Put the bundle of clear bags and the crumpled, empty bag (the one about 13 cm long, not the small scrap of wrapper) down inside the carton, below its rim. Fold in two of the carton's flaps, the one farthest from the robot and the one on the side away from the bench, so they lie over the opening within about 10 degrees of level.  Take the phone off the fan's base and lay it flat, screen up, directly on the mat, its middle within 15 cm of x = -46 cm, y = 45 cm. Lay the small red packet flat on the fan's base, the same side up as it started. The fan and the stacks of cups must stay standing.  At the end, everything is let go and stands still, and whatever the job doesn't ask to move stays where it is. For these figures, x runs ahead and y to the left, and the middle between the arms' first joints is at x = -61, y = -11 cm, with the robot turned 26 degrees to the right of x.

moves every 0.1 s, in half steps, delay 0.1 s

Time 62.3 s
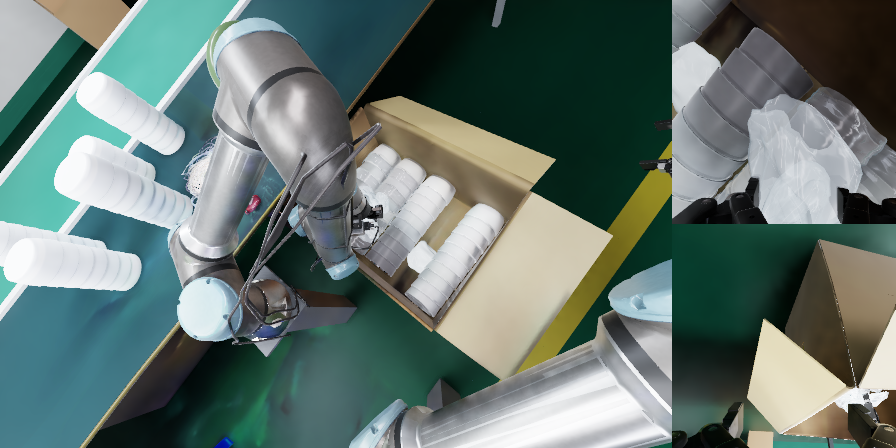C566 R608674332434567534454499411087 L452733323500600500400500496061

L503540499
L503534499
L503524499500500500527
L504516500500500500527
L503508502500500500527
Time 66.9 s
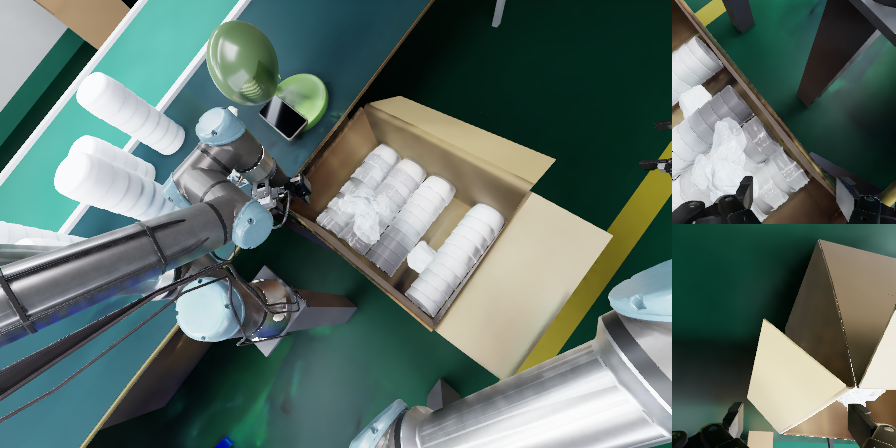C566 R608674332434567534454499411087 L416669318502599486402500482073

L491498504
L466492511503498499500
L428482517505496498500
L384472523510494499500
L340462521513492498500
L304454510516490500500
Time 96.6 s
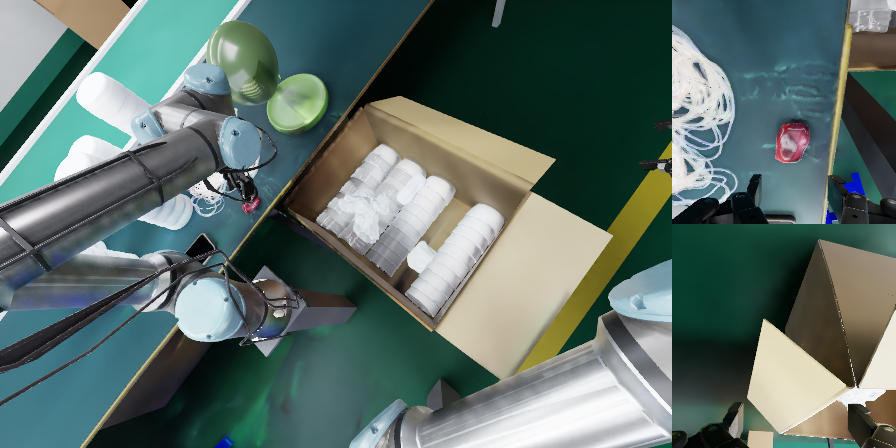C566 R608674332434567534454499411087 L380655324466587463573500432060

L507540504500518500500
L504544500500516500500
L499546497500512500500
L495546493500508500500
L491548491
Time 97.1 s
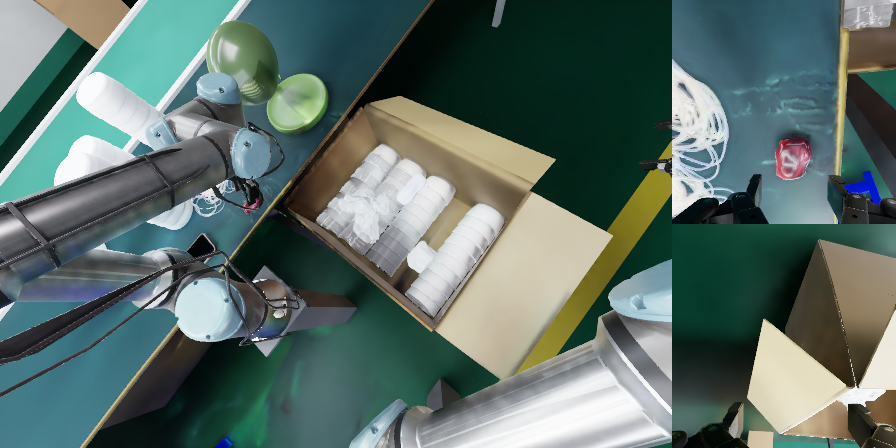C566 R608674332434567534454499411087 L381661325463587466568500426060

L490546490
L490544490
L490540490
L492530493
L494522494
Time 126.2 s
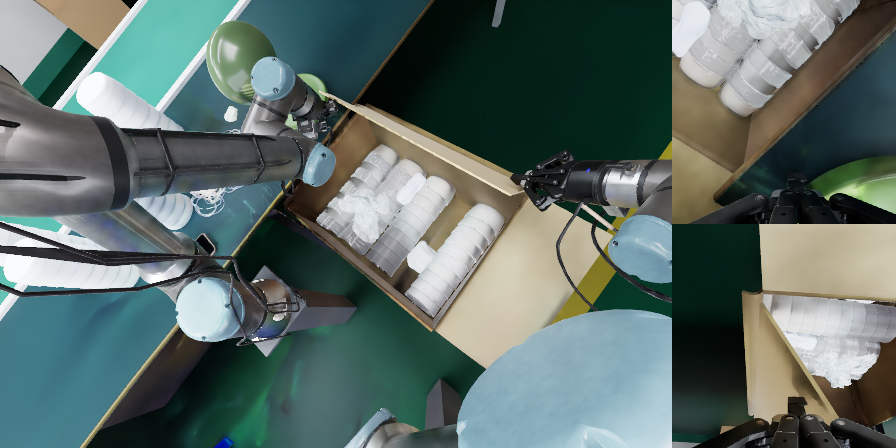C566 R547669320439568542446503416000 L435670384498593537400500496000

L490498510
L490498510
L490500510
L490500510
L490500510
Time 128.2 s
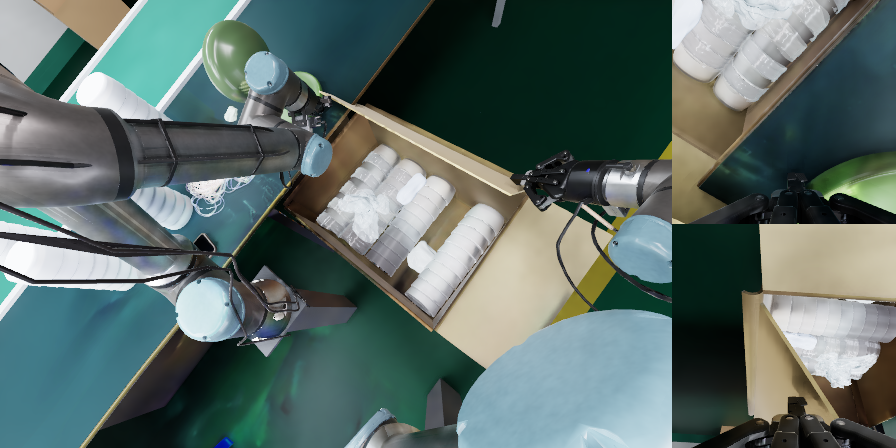C566 R547669320439568542446503416000 L431669388499593537400500496000

L496498503
L496498503
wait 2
L497500505
L498500508
L499500511
L499500511
L500500509
L499498506
L500498500
L503498495
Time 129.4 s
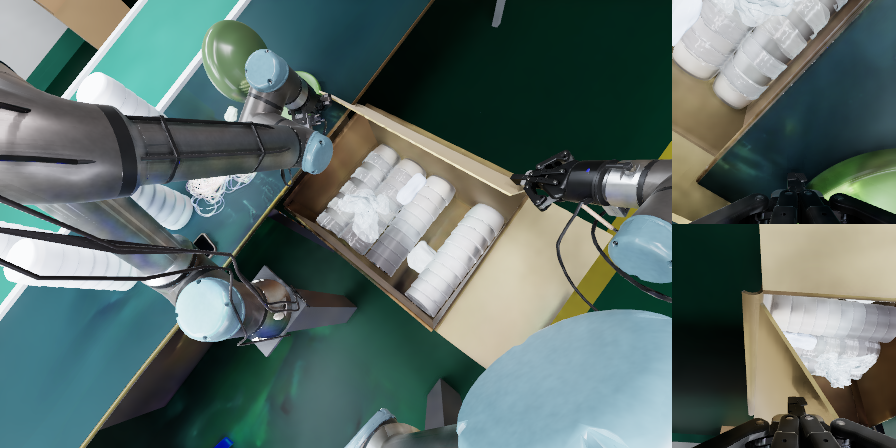C566 R547669320439567542446503416000 L431669389498593537400500496000

L498498487
L493496480
L490496474
L490496476
L488496477
L487496479
L487496482
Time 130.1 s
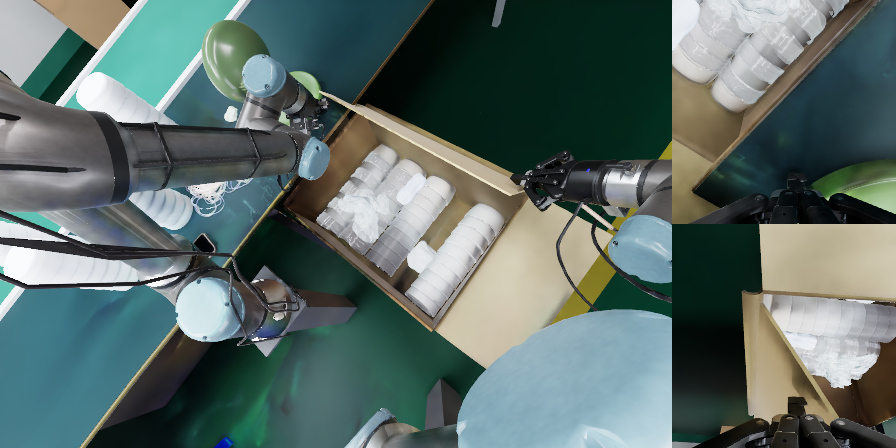C566 R547669320439567542446503416000 L430669386498593537400500496000

L487496482
L488496484
L488496484
L490496485
L491496488
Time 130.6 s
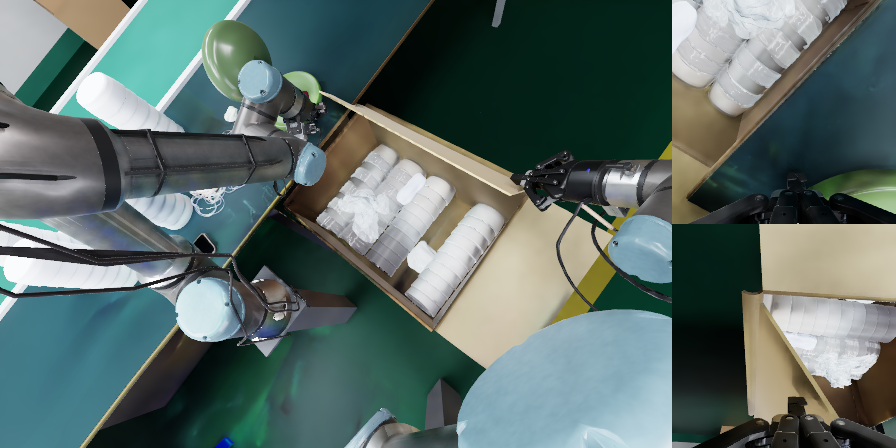C566 R547669320439567542446503416000 L428669383498593537400500496000

L491496488
L491496491
L491496491
L493496492
L493498492
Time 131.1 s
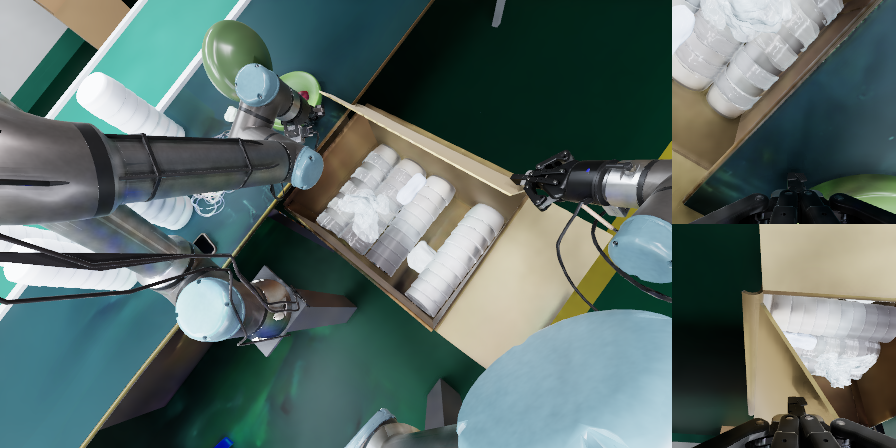C566 R547669320439567542446503416000 L426669382498593537400500496000

L495498493
L494498494
L494498494
L494496494
L494496494
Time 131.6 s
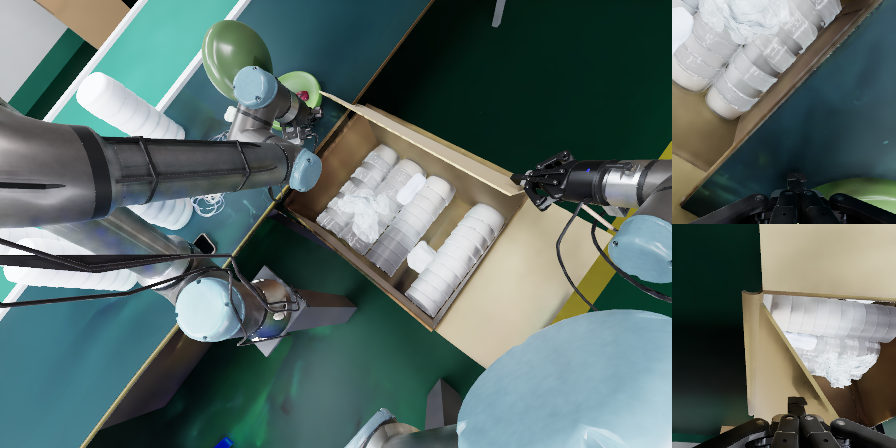C566 R547669320439567542446503416000 L426669381498593537400500496000

L495496493
L495496493
L495498493
L496498495
L496498495
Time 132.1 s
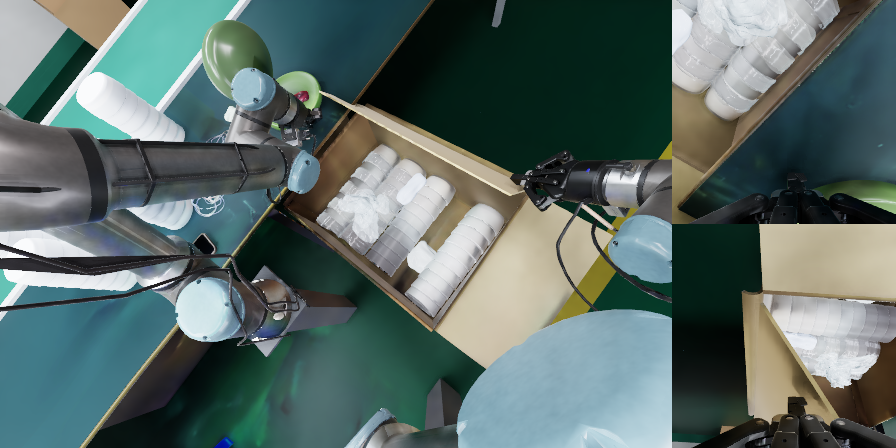C566 R547669320439567542446503416000 L425669380498593537400500496000

L497498498
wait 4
R494504494497500501500
R489508491495500504500
R485512485494500503500
R481516480495500504500
R479518479
R479518479497498501500
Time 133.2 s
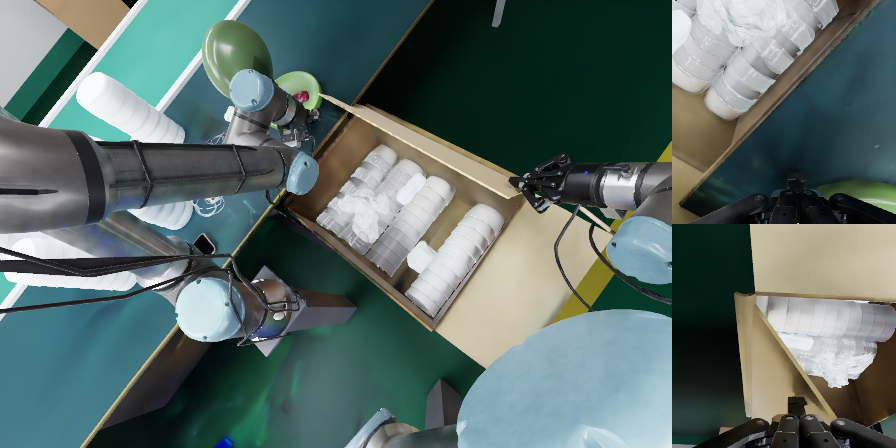C566 R546670319438567540446501416000 L424669380498593537400500496000

R486514483
R488512484
R490510485
R489510487
R491510488
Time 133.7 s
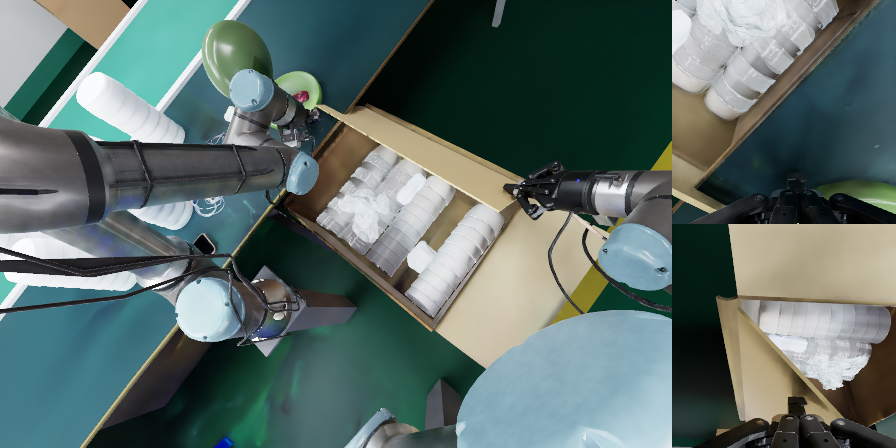C566 R544672316438568539446500416000 L424669380498593537400500496000

R489512487498500499500
R488514484
R500500500500500500500
hold
R502500501
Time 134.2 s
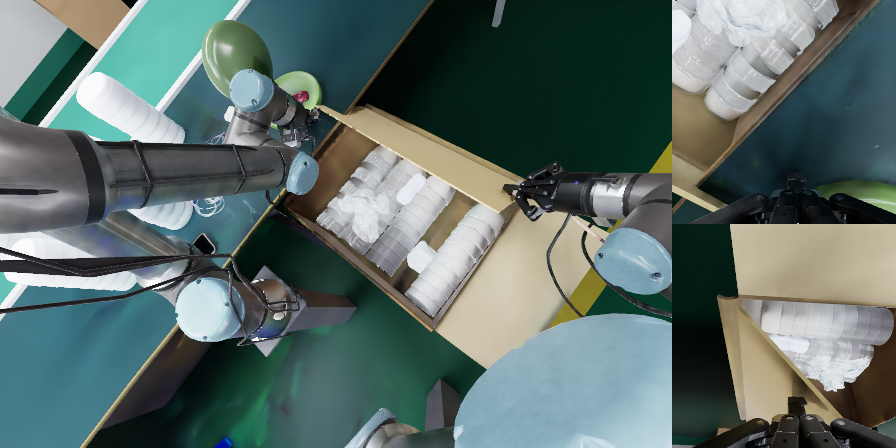C566 R544672316439568541446502416000 L424669380498593537400500496000

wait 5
L499500502
L498502503
L497502505
L494502506
L496502507
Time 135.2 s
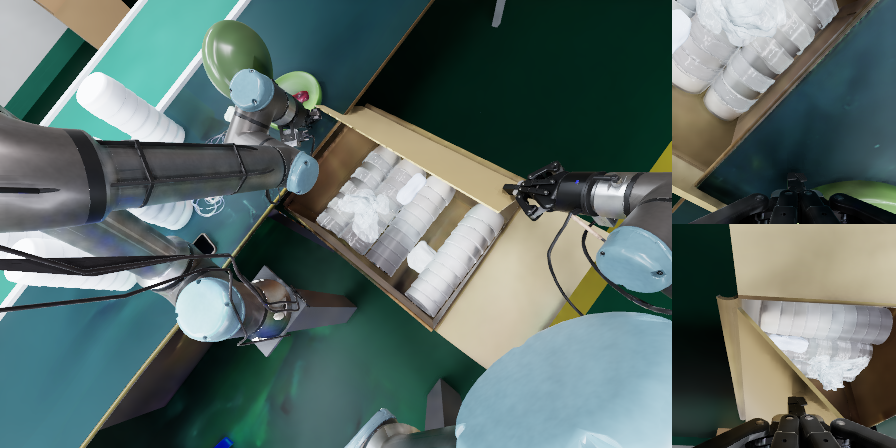C566 R544672316438568540446501416000 L424669380498593537400500496000

L496502507
L496502507
L496502507
L494502506
L494500506
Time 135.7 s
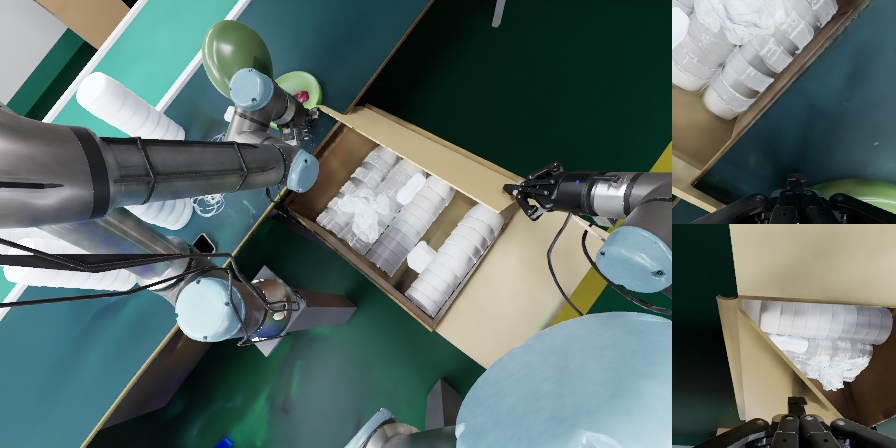C566 R544672316438568540446501416000 L423669381498593537400500496000

L493500505
L493500505
L493500505
L495500504
L495500504
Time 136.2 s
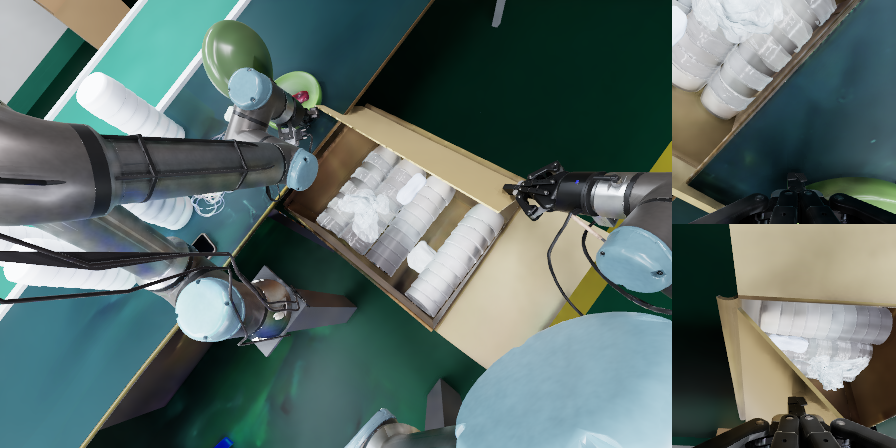C566 R544672316438568540446501416000 L423669381498593537400500496000

L497498505
L498498503
L498498503
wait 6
R497502496
R493504492
R491508491497500501500
R491508488
R491510488497500498500
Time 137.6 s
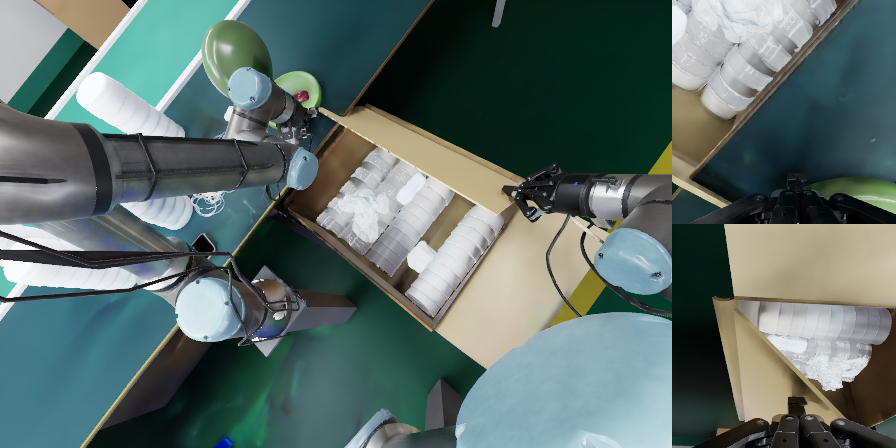C566 R543673315438568540446501416000 L423669382498593537400500496000

R492510489
R491510491
R493508492
R492508493499500497500
R494506494
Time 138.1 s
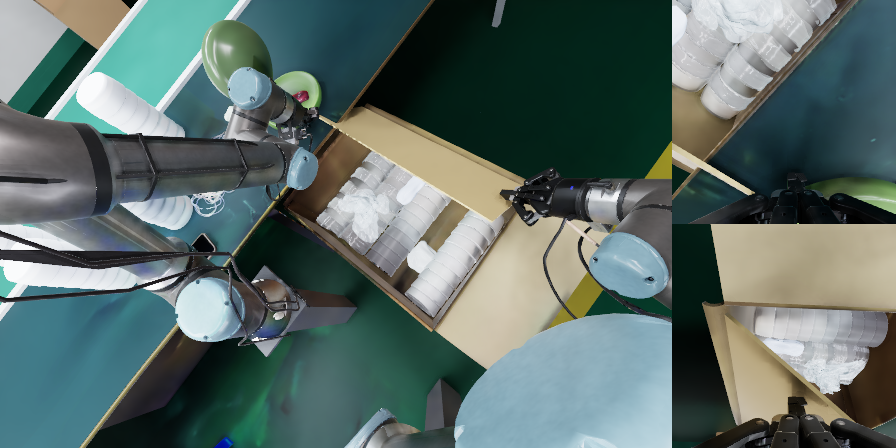C566 R542674314439569539446500416000 L423669382498593537400500496000

R494506494
R494506494
R493506496499500497500
R495504497
R495504497
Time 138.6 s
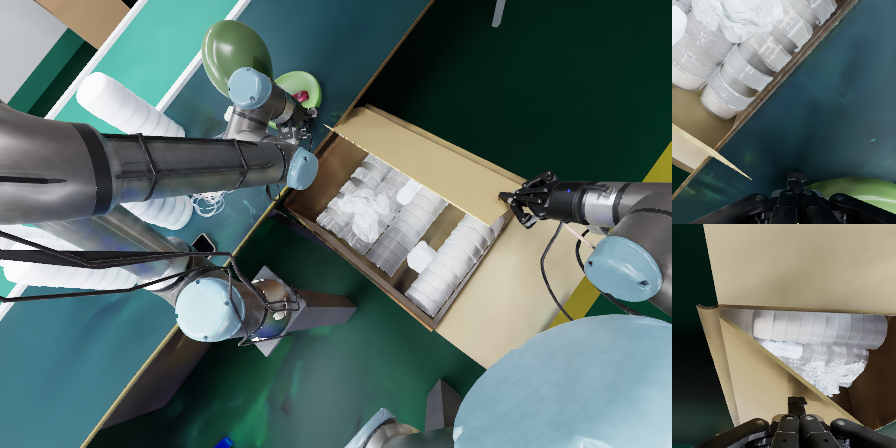C566 R542675313439569539446500416000 L423669382498593537400500496000

R495504497
R495504497499498497500
R495506497
R495506497
R496506495
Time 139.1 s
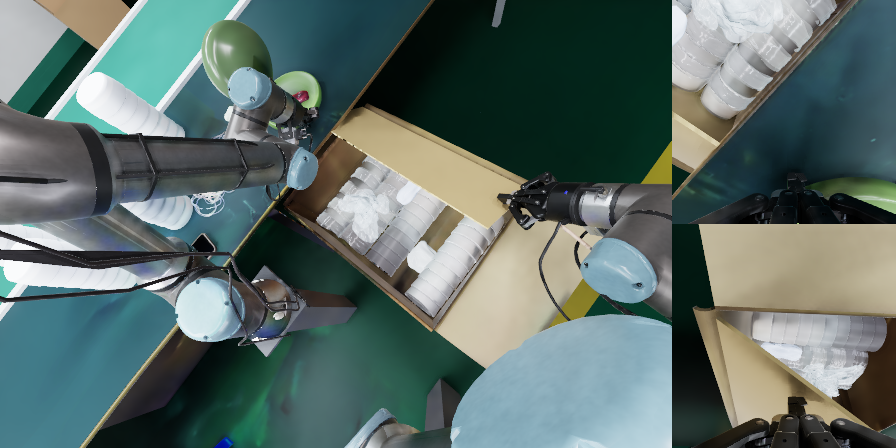C566 R541676312440570539446500416000 L423669382498593537400500496000

R496506495498500499500
R496506495
R497504498
R497502498
hold
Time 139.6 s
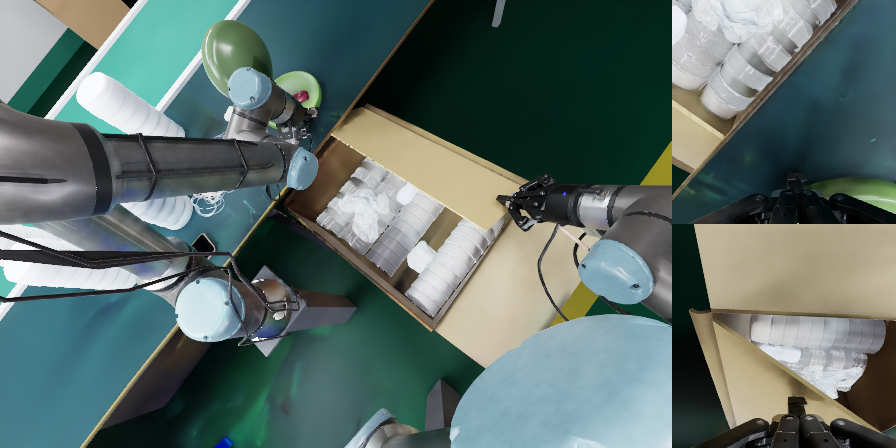C566 R541677312440571538446500416000 L423669382498593537400500496000

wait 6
R497510496499500497500
R494520490497500494500
R490532485495500493500
R490530485495500493500
R491536483495500493500
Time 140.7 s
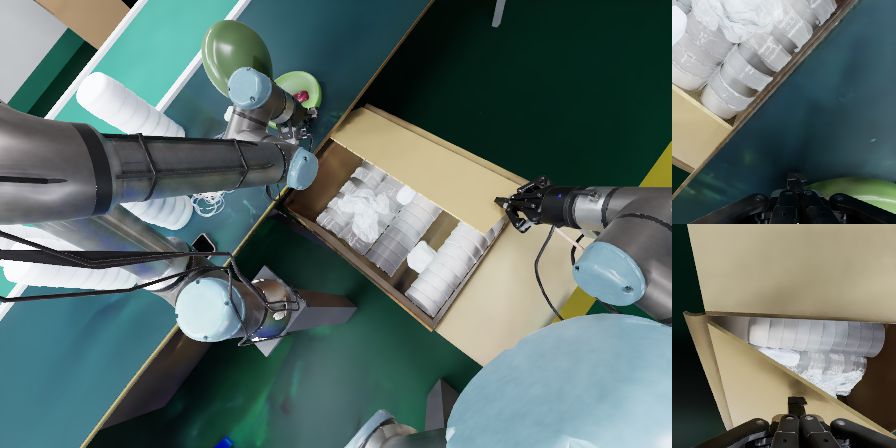C566 R540678311442572538446500416000 L423669382498593537400500496000

R491540483495500493500
R491544483495500493500
R493542484495500493500
R493544484495500493500
R493544484495500493500
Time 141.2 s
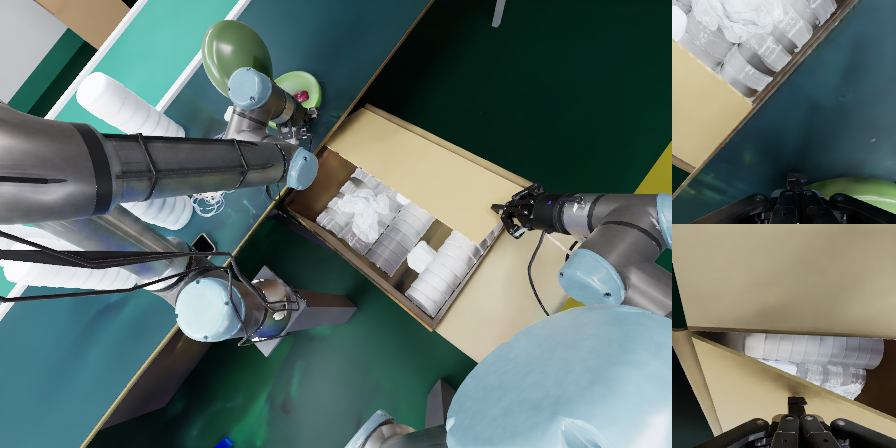C566 R539684308445576536446501416000 L423669382498593537400500496000

R493548484495500493500
R492542486494500494500
R493542487496500495500
R494540490
R497534494
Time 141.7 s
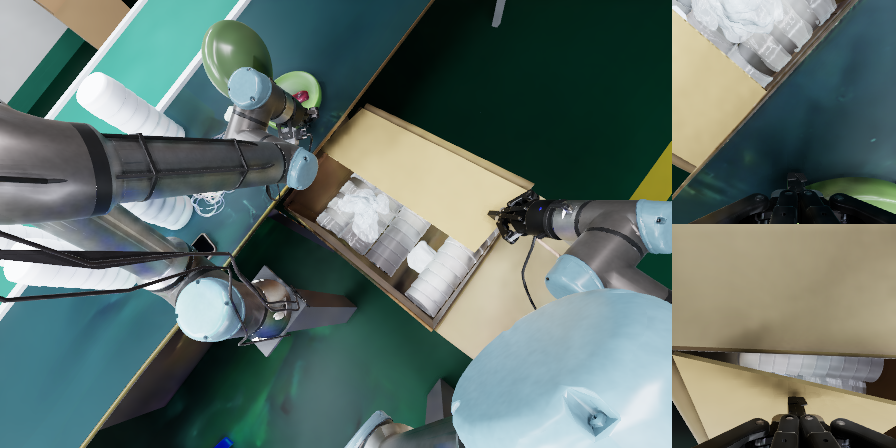C566 R538689307448578534446501416000 L423669382498593537400500496000

R498526495
R497504496
R499482497
R505458487
R513438477499502502500
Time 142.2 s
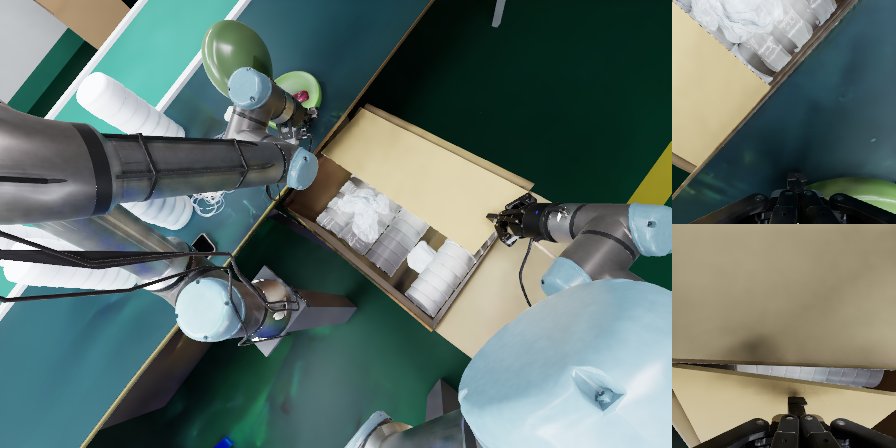C566 R537693306448579533446501416000 L423669382498593537400500496000

R531424453499504502500
R545416431501506503500
R555414418501506503500
R559416411501506503500
R555426418502506501500
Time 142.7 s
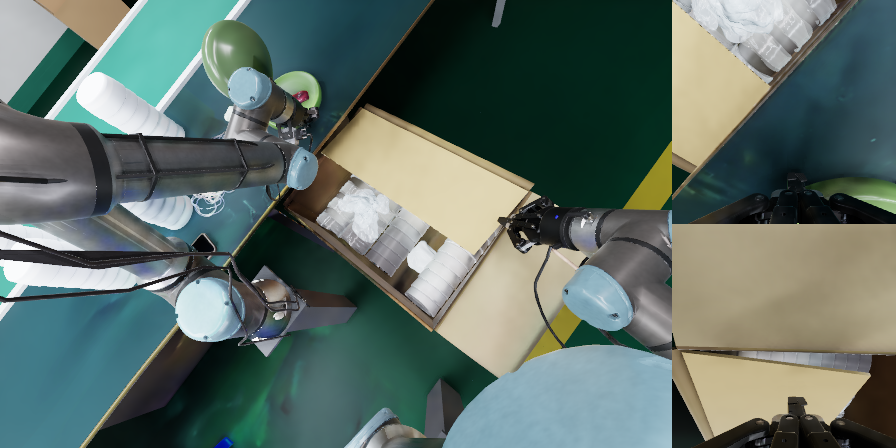C566 R541682300448578534445500416000 L423669382498593537400500496000

R548434426
R534454448
R523470467
R512484482
R508494490
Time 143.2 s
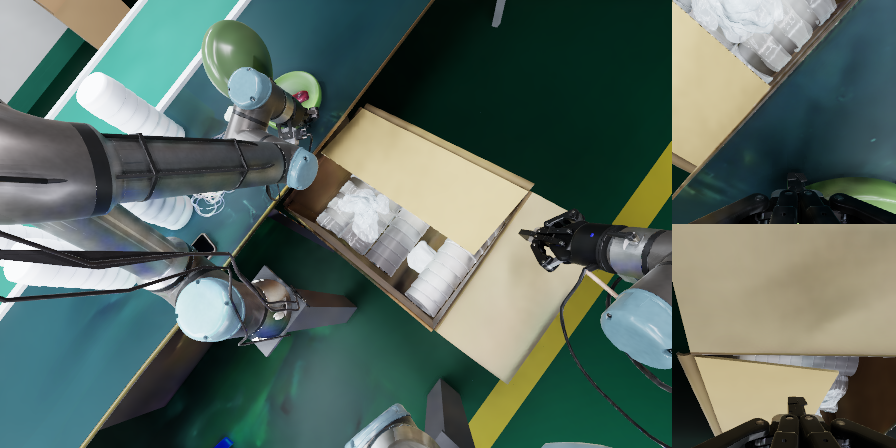C566 R548672289449578536443501418000 L423669382498593537400500496000

R503498495
R502500497
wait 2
R513512489499500502500
R543540460500500504500
R583582416500502509500
R620626363501502514500
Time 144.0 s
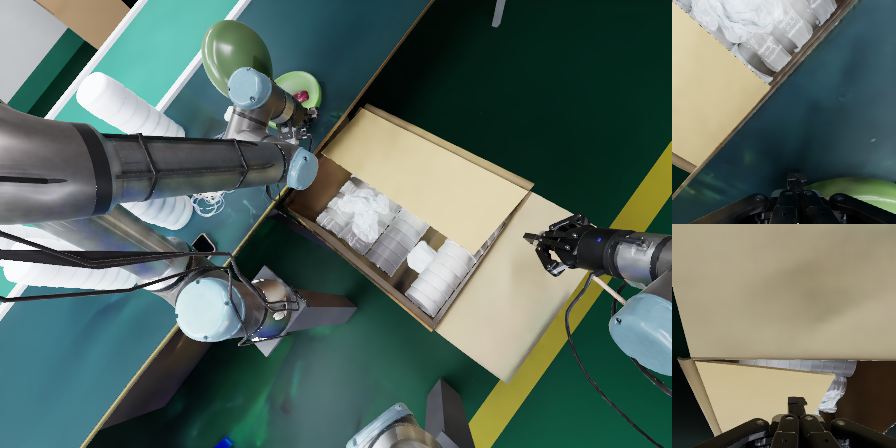C566 R551673286448578536443500418000 L423669382498593537400500496000

R638662314504504518500
R609634341505504516500
R598644316510504519500
R578642307516504520500
R554612345514504517500
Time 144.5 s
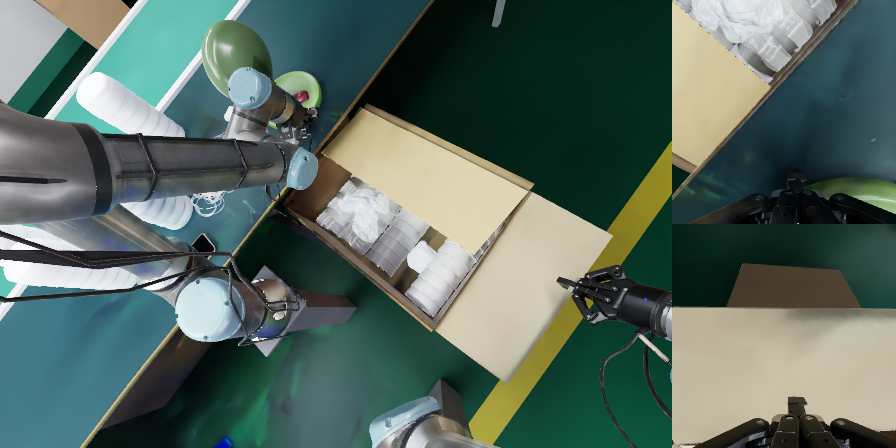C566 R567691266444573538442497419000 L423669382498593537400500496000

R540610342518504517500
R523596357519504515500
R513578382516504511500
R506556416513504510500
R502534451508502507500
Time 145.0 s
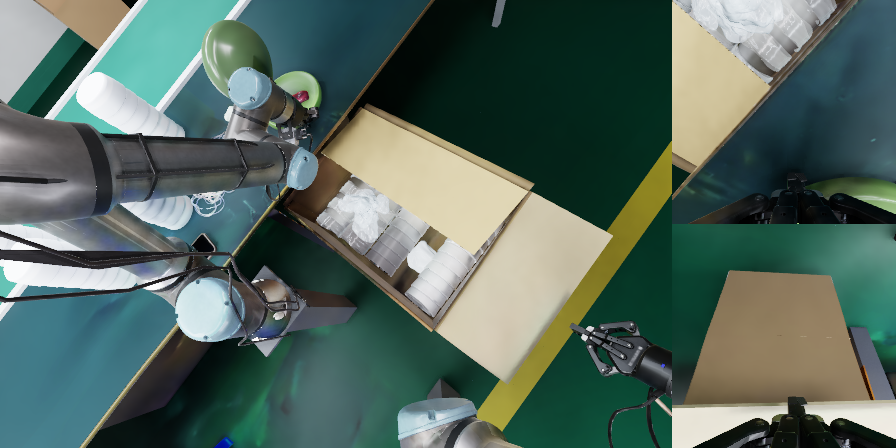C566 R575709240438564545440499420000 L423669382498593537400500496000

R500520475
R500510488
R500506496
R501504498
hold
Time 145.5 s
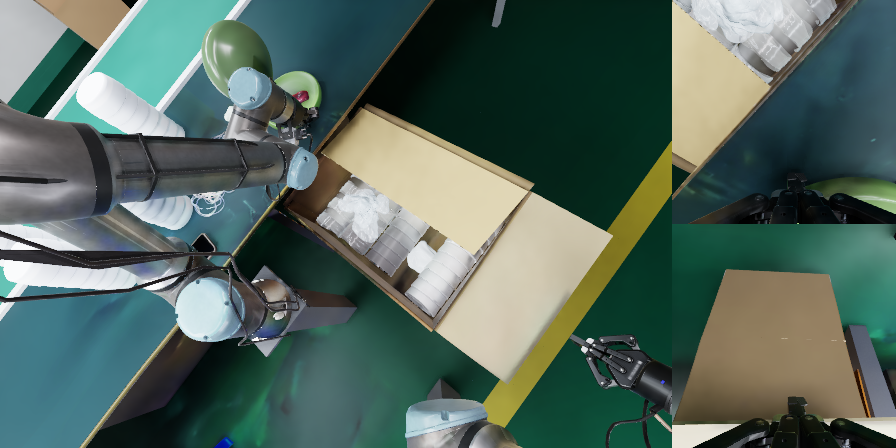C566 R575712235437561548440500420000 L423669382498593537400500496000

hold
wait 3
R492508507
R484516512
R479524518
R472528521
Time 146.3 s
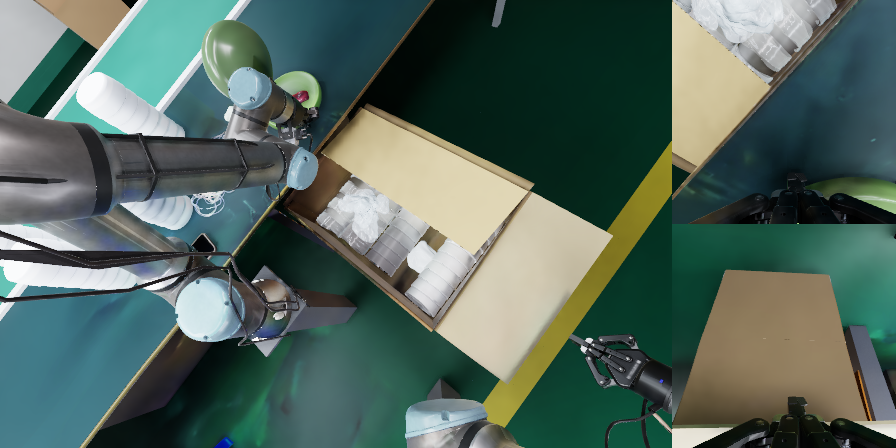C566 R574713236437561547440500420000 L423669382498593537400500496000

R471530523
R470530525
R468528525
R468526525
R465526526
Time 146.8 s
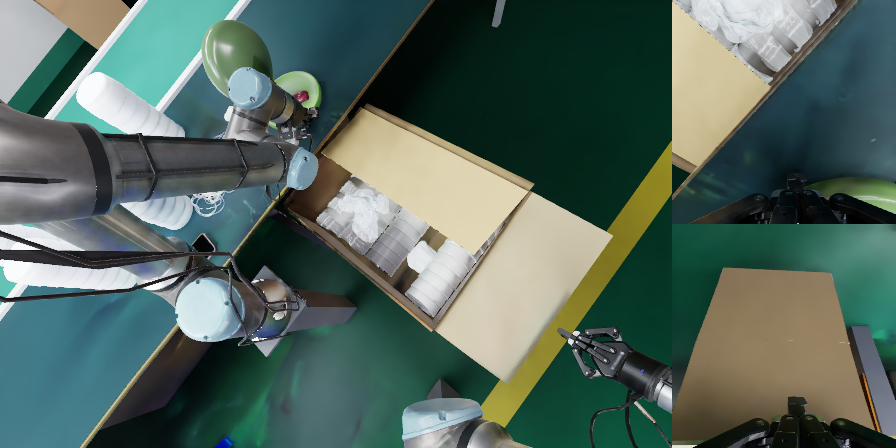C566 R571717239437561547440500420000 L423669382498593537400500496000

R465526526
R468524525
R465520526
R464516528
R463514530
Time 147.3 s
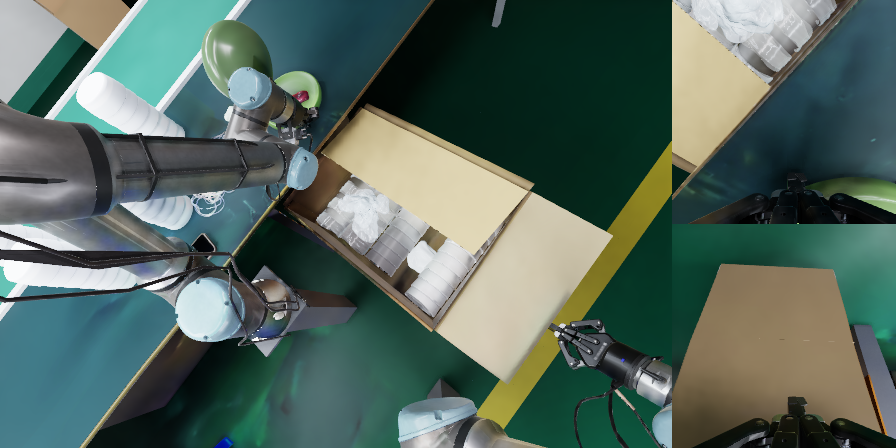C566 R566721243437561547440500420000 L423669382498593537400500496000

R461514529
R460514530
R464512528
R467480523
R469446519
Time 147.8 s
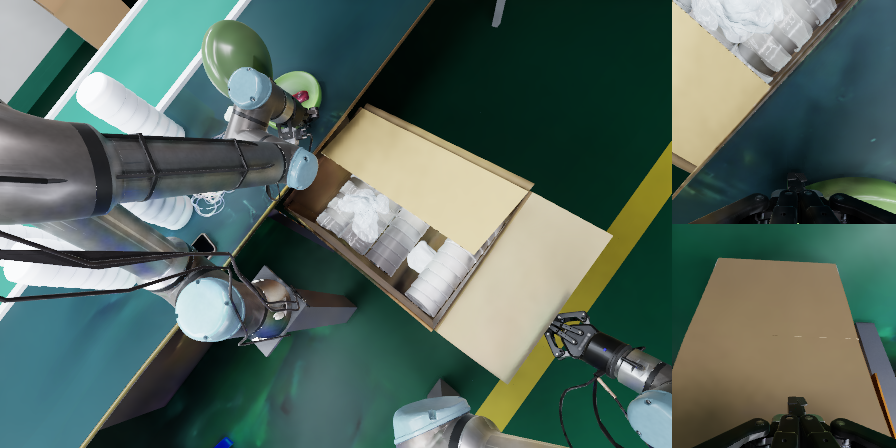C566 R560723247437561547440500420000 L423669382498593537400500496000

R482414508
R494390499
R499378493
R504372489
R501370489
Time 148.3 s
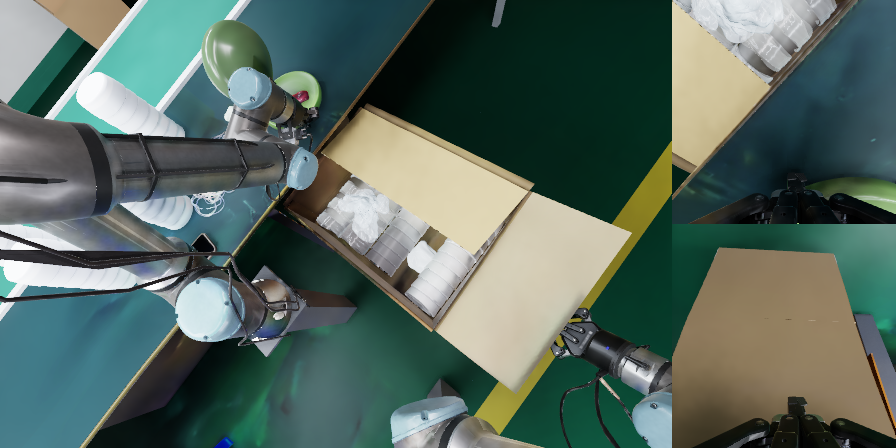C566 R558713248437561547440499420000 L423669382498593537400500496000

R498368492
R489368499
R481370505
R469374515
R460376523
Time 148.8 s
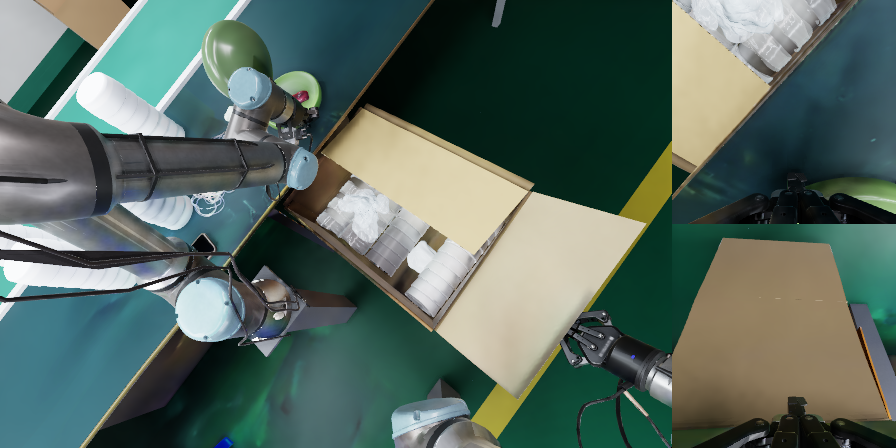C566 R557692248437561547440499420000 L423669382498593537400500496000

R447384533
R436392540
R439414539
R443434537
R450452532
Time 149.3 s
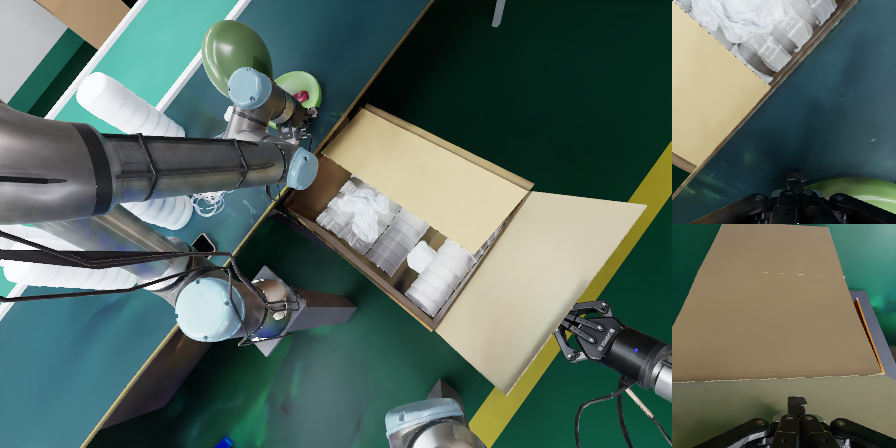C566 R550675252437561547440500420000 L423669382498593537400500496000

R457464528
R459470528
R466476524
R466480524
R466482524
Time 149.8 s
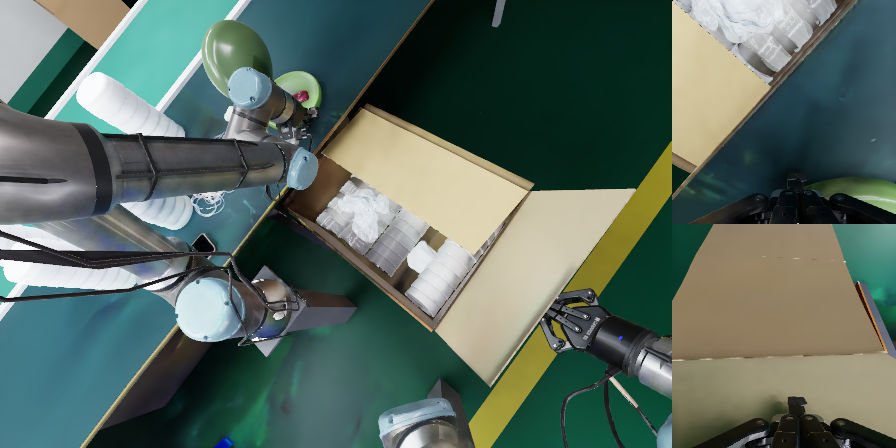C566 R544669257437561547440499420000 L423669382498593537400500496000

R463484525
R462486527
R461486529
R462488527
R462492527499500497500
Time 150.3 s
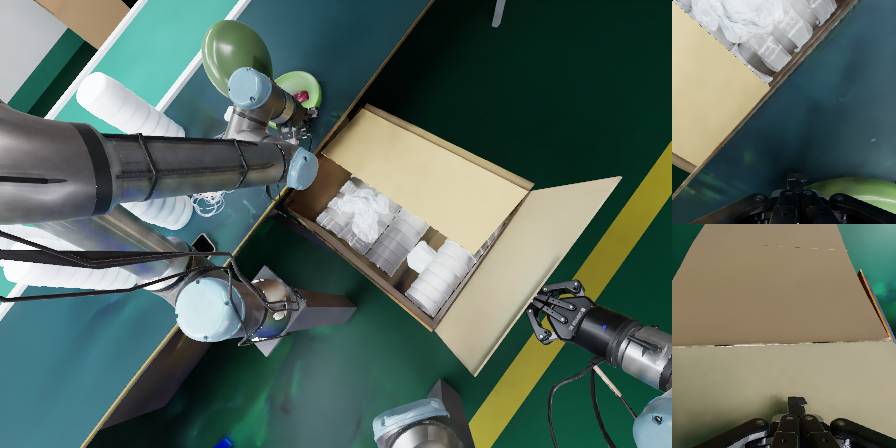C566 R539667260437561547440499420000 L423669382498593537400500496000

R461494529
R461498529
R460498530
R460500530
R461500529
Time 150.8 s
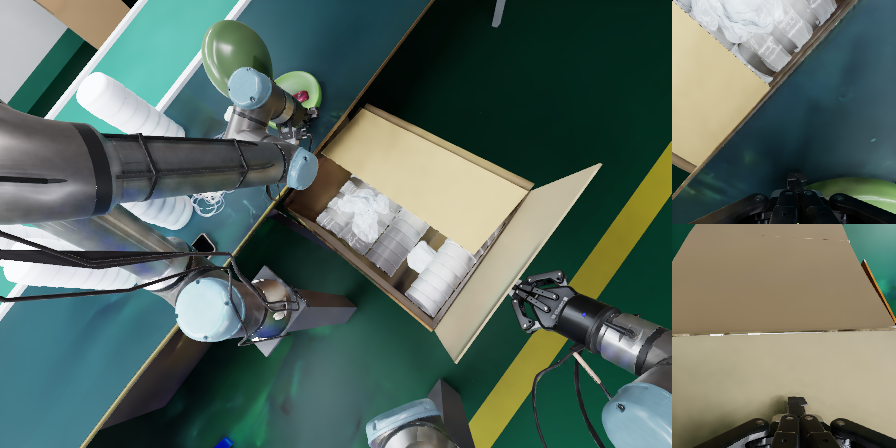C566 R533667265437562547440500420000 L423669382498593537400500496000

R461502529499500497500
R461504529
R461506529
R461508529
R460510530498500499500
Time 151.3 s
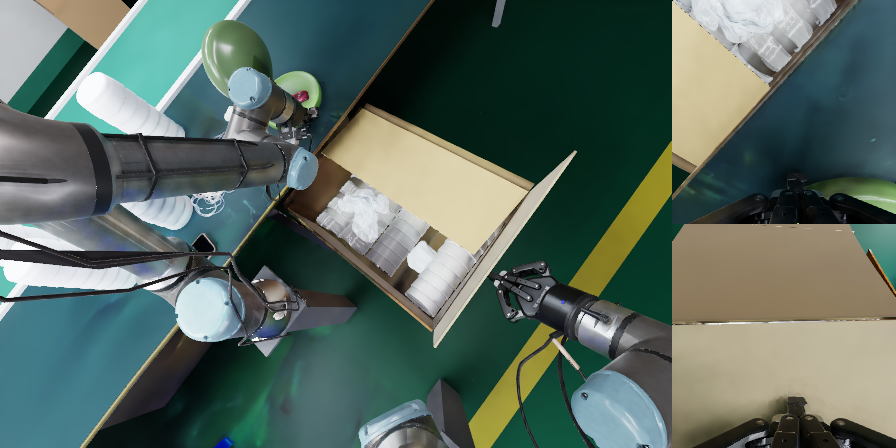C566 R527667269438563547440500420000 L423669382498593537400500496000

R462510527
R462512527497500496500
R462514527
R462516527
R462518527497500496500
